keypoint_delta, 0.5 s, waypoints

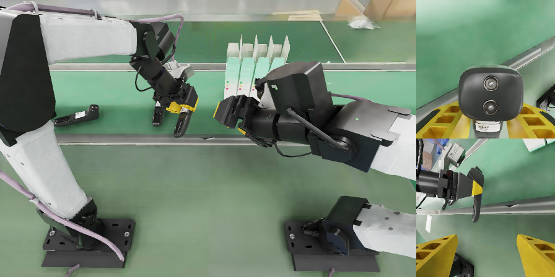R 52 372 296, -58 60 55, 73 68 2, 70. L -65 450 405, 50 86 -5, 83 -50 -26, 35. Camera 554, -1 83 55, 100 1 0

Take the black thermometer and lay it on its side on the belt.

R481515497501497500485499490 L534481465507486521568458492
